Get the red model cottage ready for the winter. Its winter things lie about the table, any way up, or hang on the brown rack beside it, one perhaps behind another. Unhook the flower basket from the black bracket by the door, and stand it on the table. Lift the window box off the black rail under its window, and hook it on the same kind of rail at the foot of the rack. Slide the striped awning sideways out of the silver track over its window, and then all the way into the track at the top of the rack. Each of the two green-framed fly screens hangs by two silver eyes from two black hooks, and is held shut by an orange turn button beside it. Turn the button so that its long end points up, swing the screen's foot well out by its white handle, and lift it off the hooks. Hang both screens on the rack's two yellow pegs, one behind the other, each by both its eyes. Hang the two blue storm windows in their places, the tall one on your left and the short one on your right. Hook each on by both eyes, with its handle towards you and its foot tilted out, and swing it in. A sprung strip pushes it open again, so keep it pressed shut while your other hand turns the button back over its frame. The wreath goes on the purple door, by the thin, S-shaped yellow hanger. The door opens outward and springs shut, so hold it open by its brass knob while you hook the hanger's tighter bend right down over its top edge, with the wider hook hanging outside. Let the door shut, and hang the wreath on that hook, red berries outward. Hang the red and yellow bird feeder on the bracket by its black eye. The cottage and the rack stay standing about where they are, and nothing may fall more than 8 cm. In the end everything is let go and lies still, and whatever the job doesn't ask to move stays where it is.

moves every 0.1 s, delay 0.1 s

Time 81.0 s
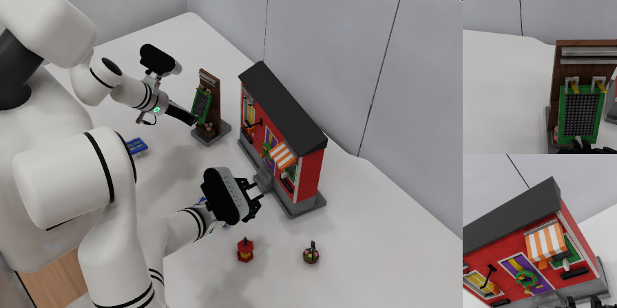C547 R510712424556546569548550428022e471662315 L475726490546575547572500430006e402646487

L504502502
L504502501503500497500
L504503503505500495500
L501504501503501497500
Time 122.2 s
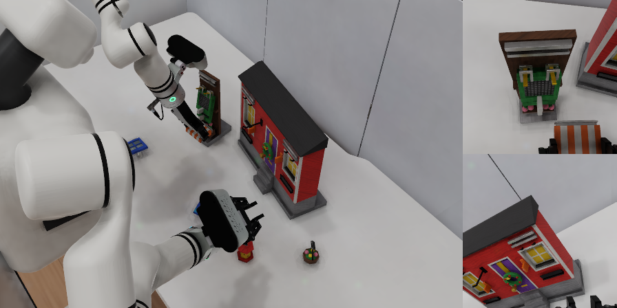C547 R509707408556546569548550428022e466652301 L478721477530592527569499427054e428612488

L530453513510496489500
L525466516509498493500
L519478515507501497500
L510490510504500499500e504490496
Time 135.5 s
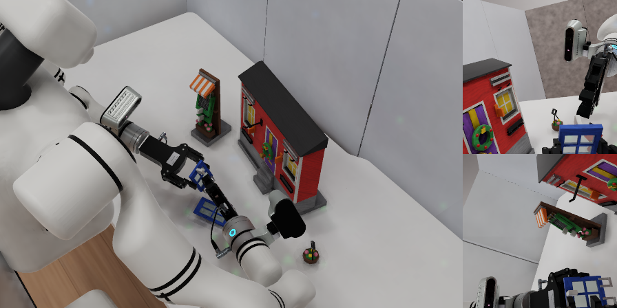C547 R485709428460520590542591498022e495655325 L482717436586517452449523417046e386655480

R501497501 L501499498
R501498501
hold
hold
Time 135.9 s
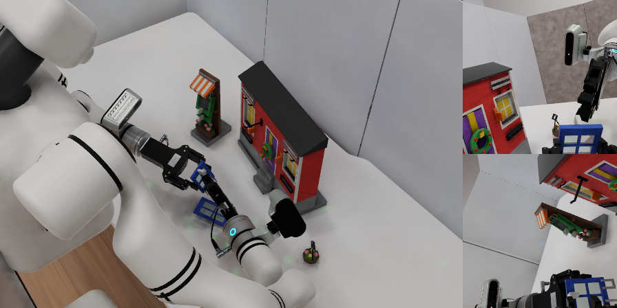C547 R485708428461519590542591499022e495655325 L483716435586514451449522417046e388657478

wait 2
R498500505500499500500
R496500510
R496501508
R495502506
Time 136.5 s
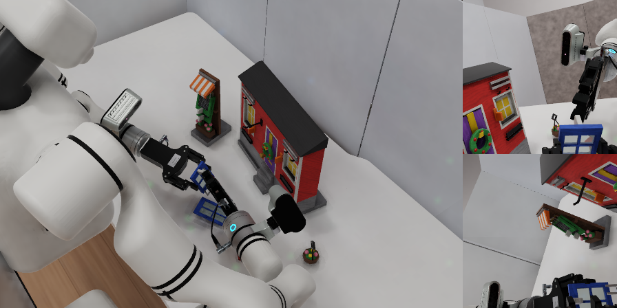C547 R485708430460519590542591499022e495655326 L483716435586514451449522417046e388657478

R495502506
R494502507
R495502505
R495502505
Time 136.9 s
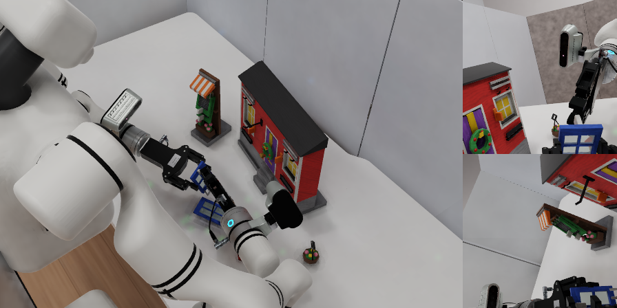C547 R484708433460519590542591499022e495656328 L483716435586514451449522417046e388657478

R496503505
R495503506
R496503504
R497502501500499500495
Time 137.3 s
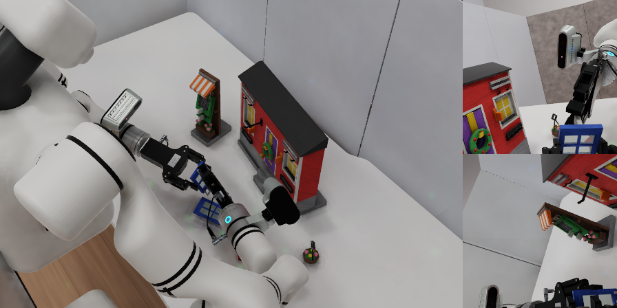C547 R483708435460519590542591500022e495657329 L483716435586514451449522417046e388657478

R498502500499499500495
R498502500499500500495
R498502499500500500495
R499502498500500500495
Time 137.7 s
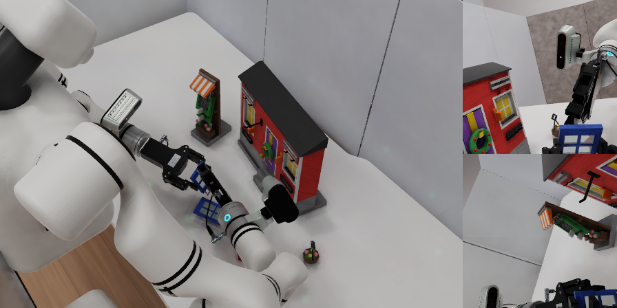C547 R482708436460519590542591500016e495657329 L483716435586514451449522417046e388657478

R500501500500500500495
R499500500500500500495
R499500500500500500495
R500500500500500500495
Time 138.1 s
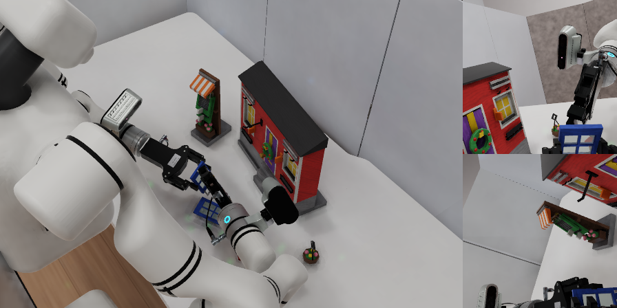C547 R482709435460519590542591500012e495657329 L483716435586514451449522417046e388657478

R500500500500499500495
R500500500500500500508
hold
hold
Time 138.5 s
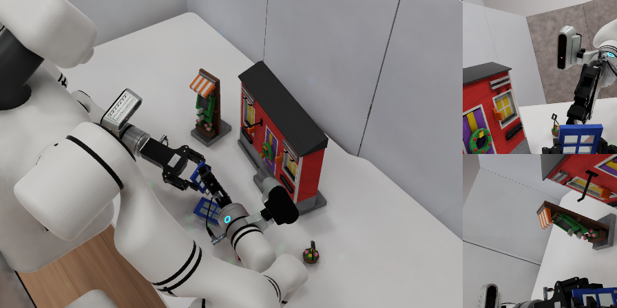C547 R482709435460519590542591500012e495657329 L483716435586514451449522417046e388657478

hold
hold
L500500500500500500517
L500500500500500500517
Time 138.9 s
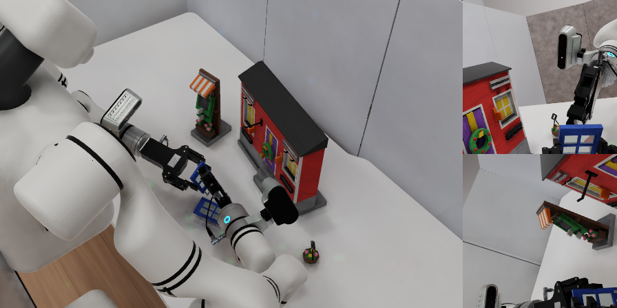C547 R482709435460519590542591499012e495657329 L483716435586515451449522417048e388657478

L500500500500500500511
hold
hold
hold
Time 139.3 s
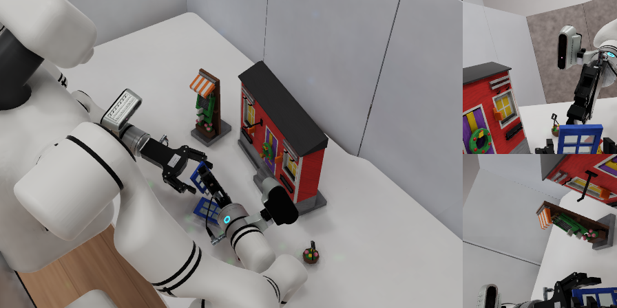C547 R482709435460519590542591499012e495657329 L483716435586515451449522417061e387656478

hold
L492499504
L485497509
L479498512
L478498512
L486500507
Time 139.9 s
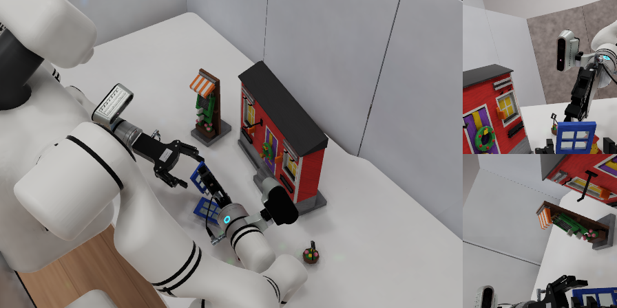C547 R482709435460519590542591499012e495657329 L477715438586514451449522417061e384655480

L495501503
hold
hold
R501500500500499497500
R503499501500499494500
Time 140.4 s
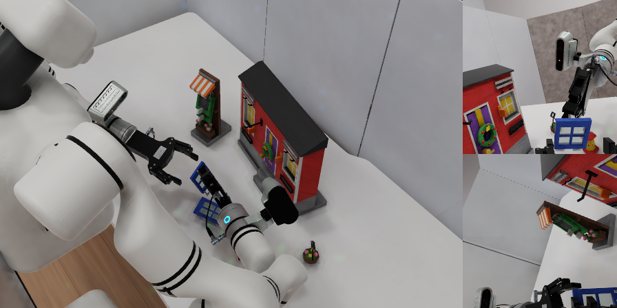C547 R482709435460519589543590500012e495657329 L475715439586514451449522417061e382654481

R507500501500499489500
R509500500501499486500
R511500500501499483500
R511501500500498482500
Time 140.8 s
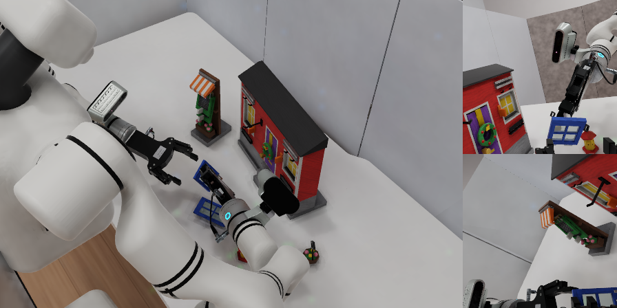C547 R484709436461525589557582502012e496655327 L475715439586514451449522417062e382654481

R511500499500498481500
R512501499500499481500
R511501499500499481500
R511501498500499481500
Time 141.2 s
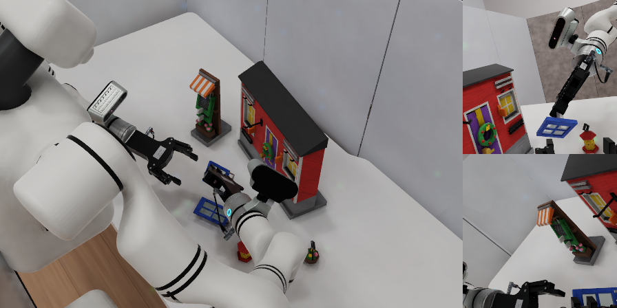C547 R488709436467534588577563504012e498652323 L475715439586514451449522417062e382654481

R510501498500499481500
R510503498499499481500
R510503498499499481500
R510502497499499481500
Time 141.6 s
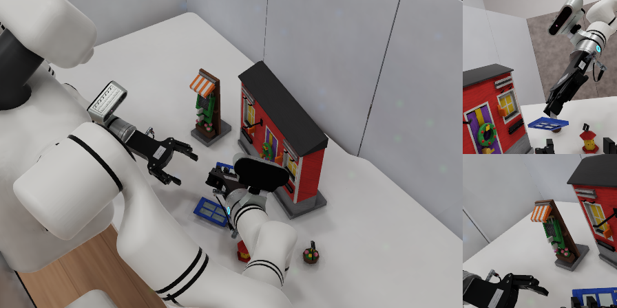C547 R492710436477543587593536506012e500648319 L475715439586514451449522417062e382654481

R509502497499499481500
R509502498499499481500
R509502498499499481500
R510502498499499481500
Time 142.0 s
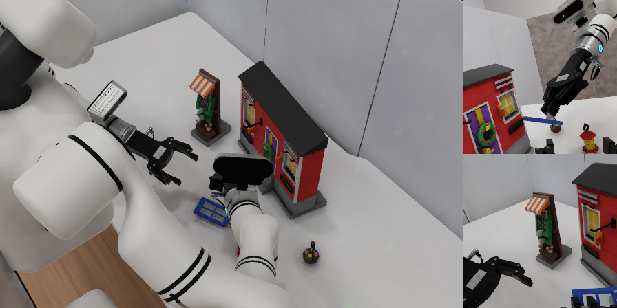C547 R495711435487549586599513508012e501646318 L475715439586514451449522417062e382654481

R510501498499499481500
R510501498499500481500
R510501499499500481500
R510501499499499481500
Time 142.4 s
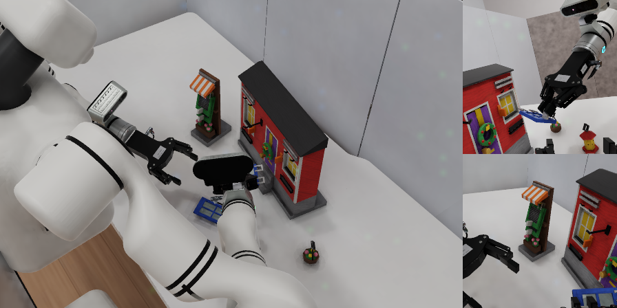C547 R499712435501552586599485508012e505642319 L475715439586514451449522417062e382654481

R511500499499499481500e503500505
R510501499498499481500e498505503
R508502499498501483500
R507501500499501483500
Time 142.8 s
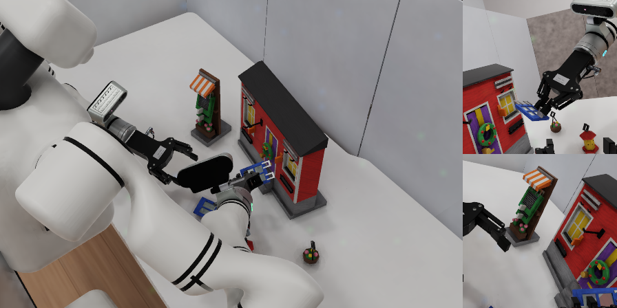C547 R504712434514552584590457511012e507641321 L475715439586514451449522417062e382654481

R508500501499500482500
R508500501498500482500
R509500501498500482500e485517499
R508500501498500482500e480520495
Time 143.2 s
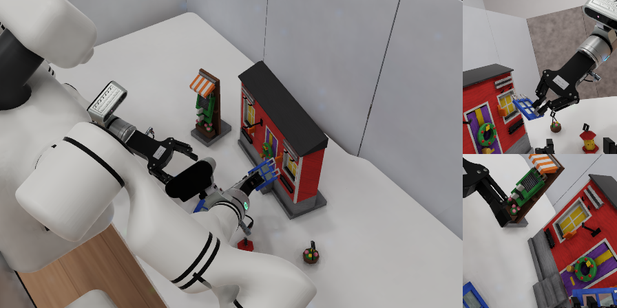C547 R507712434528548583574434513012e505645324 L475715439586514451449522417062e382654481

R510501499497502484500
R510500500497502485500
R506500501499501490500e484513497
R505501501499500491500e482513495
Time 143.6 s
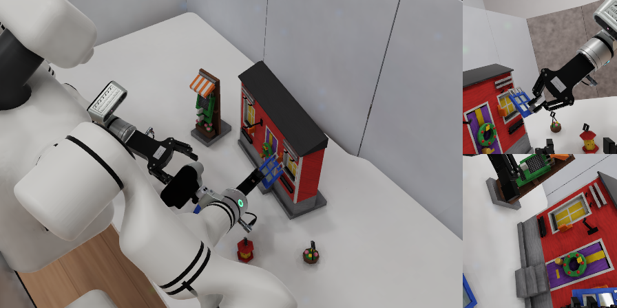C547 R511712434539543581557419516012e500651324 L475715439586514451449522417062e382654481

R507501499498501490500
R508500500497502490500
R506500500498501492500
R504500501498501493500e486510498
